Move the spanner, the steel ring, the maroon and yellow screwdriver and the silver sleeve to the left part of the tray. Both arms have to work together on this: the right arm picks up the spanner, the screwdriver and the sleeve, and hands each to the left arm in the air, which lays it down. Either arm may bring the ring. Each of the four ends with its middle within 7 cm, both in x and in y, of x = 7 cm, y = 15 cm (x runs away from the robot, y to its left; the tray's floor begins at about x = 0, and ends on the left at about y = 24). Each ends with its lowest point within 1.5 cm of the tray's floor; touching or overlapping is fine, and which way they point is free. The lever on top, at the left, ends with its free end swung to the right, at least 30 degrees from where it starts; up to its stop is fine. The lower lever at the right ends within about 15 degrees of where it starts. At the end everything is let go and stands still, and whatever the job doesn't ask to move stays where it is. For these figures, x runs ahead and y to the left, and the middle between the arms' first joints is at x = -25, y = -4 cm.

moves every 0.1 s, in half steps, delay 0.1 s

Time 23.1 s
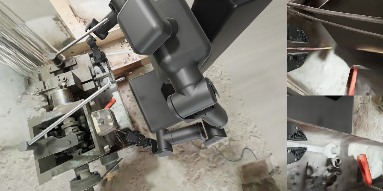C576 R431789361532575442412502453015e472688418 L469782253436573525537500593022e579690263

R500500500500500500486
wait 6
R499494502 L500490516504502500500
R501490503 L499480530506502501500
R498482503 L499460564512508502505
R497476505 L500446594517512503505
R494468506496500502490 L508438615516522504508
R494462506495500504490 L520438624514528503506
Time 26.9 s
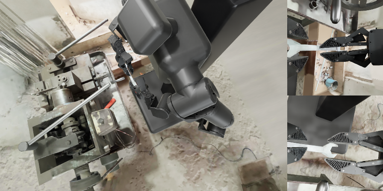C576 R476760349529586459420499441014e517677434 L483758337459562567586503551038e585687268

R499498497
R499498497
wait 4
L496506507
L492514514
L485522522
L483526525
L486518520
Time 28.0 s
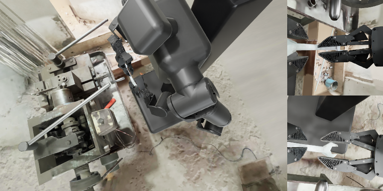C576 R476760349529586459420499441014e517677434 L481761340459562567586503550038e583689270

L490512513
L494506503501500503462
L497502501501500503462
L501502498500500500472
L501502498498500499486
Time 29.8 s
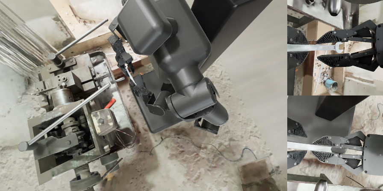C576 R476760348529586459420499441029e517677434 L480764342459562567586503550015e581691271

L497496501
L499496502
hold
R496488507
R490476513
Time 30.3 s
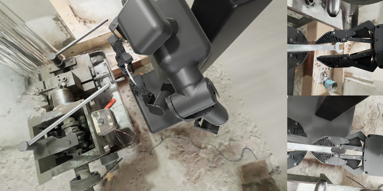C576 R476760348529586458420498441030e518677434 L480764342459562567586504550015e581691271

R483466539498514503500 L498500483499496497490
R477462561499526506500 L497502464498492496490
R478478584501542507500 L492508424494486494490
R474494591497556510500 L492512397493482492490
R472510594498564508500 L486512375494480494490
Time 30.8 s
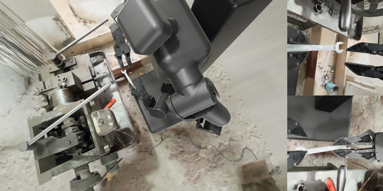C576 R469752359513586450408491461030e528668437 L478764332456564563583502556015e582689269

R465518590500566504500 L483512371494482494490
R444526574495566504500 L480510365492482498490
R430530564493566508500e526504474 L477506365492482502490
R410538550491566508500e502524480 L482506366489480503490
R404546540489562507500 L483508364487478502490
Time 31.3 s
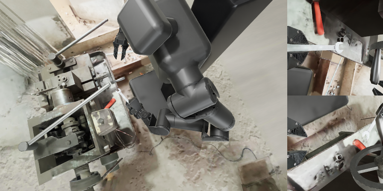C576 R453757377475582448403483519030e544663428 L474766300448568552572504569015e585686262

R389552529489560507500 L484512367486476501490
R382554525488558505500e456578464 L482518366487474499490
R380556522490554501500e434574479 L483530384491476495490
R386560523494548494500 L478538396492478493490
R401552517495540493500 L478542421494484494490
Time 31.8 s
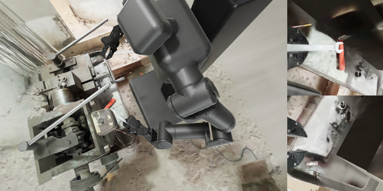C576 R426770386449577463427484567030e536679420 L469771269440573533557510581015e584686259

R412544514498536492500 L480544438496488495490
R441530510499524493500e439528502 L483544461499492497490
R462516502499514497500e454508525 L484544472
R487510507 L488542484
R500506500 L491538488
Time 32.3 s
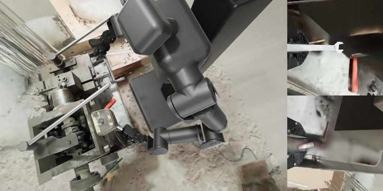C576 R410778389445579474444488582030e522689417 L465783257440575527551510585015e576691258

R503504502 L493526496
R503502502e490488526 L495516497
R503502502e490488526 L497506498500500500516
R504504505 L498502499500500500516
R503504499 L498500499500500500514
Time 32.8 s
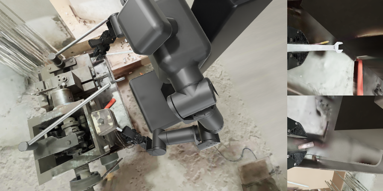C576 R410779390445580474444488582030e520688419 L464786256440575527551510585025e573692258

L500502500500500500506
hold
hold
hold
hold
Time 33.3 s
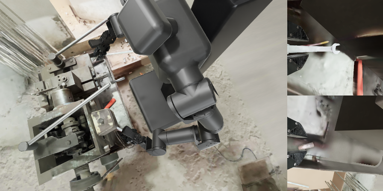C576 R410779389445580474444488582030e520688419 L464786256440575527551510585030e573692258

hold
hold
L503494499
L506488501
L513482501
Re493492517 L519480499
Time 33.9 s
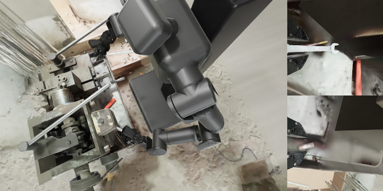C576 R410779390445580474444488582030e520688420 L465784257439575527551510585030e575691258

Re491490520 L519478499
L516478500
L514482499
L514484499
L510492499
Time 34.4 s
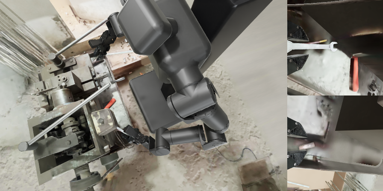C576 R410779390446580474444488582030e519687422 L468779257439575527551510585030e579689258

Re495494513 L505498498
Re496494511
hold
hold
hold
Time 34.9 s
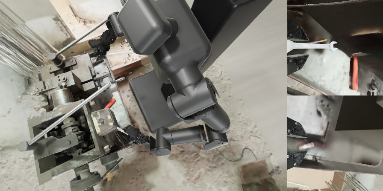C576 R410779390445580474444488582030e519686423 L468779257439575527551510585030e580688258

hold
hold
hold
hold
R497506501500502500500
R496512500500506500500
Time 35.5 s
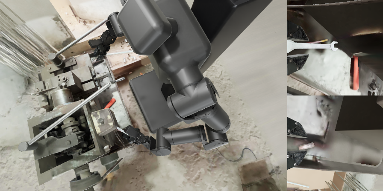C576 R410779390445580475444488582030e518686423 L469779257440575527551510585030e580688258

R490516497498508499500
R490518494498510499500
R489518496500510500500
R491520492500508500500e485508494
R490518494500508500500e482506499
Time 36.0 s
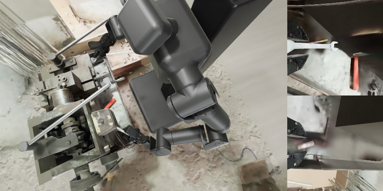C576 R408784390444580479450488586030e517689419 L469779257440575527551510585030e580688258

R489516496499506502500
R490512494
R493512496
R493508496
R497506498
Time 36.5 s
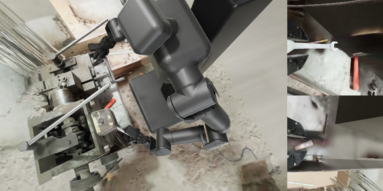C576 R407787389443580480453488588030e514690419 L469779257440575527551510585030e580688258

R498504499e489496512
R498504499e488496514
R498502499501500498470
R500502500501502498470
R501502503500500500479
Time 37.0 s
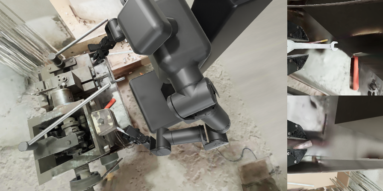C576 R406788388443580480454489588017e513690420 L469779257440575527551510585030e580688258

R501502503500500500489
R502500501501500498489
R502500501501500498489
hold
hold
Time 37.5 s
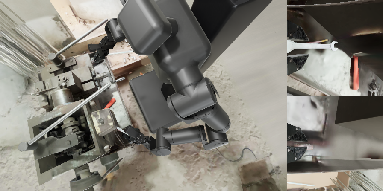C576 R406788389443580480454489588012e513690420 L469779257440575527551510585030e580688258

hold
R504496500
R510492499
R515482497
R516476495
R516480495
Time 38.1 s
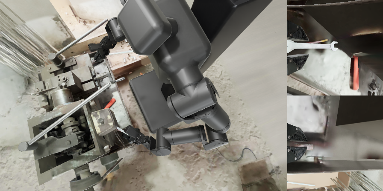C576 R408786388443580481454488588012e514689421 L469779257440575527551510585030e580688258

R513486498
R505492498
R501496498e498494508
Re497496510
hold
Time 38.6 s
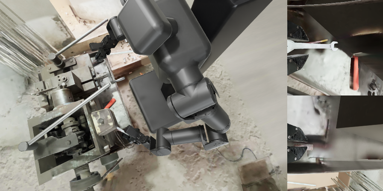C576 R410784388443580481454489588012e517688422 L469779257440575527551510585030e580688258

hold
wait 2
R506494494499498502490 L499488513499504502500
R511490488498496503490 L499476527499506502500
R525482475496490502490 L502452561499520502500
R535476467494486503490 L505434588501532503500
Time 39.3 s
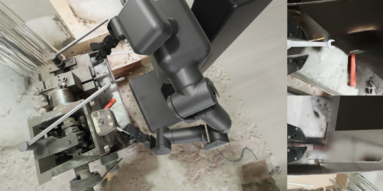C576 R412782386443579478452489587012e518686424 L469775261440575529554511583030e581687257

R542472462494482503490 L514432602503548502500
R548474460495480502490 L525440606504558500500
R560470447493474501490 L534458602503564495505
R572466437493470501490 L544476605501564489505
R591466428492464498490 L545490611495560484500
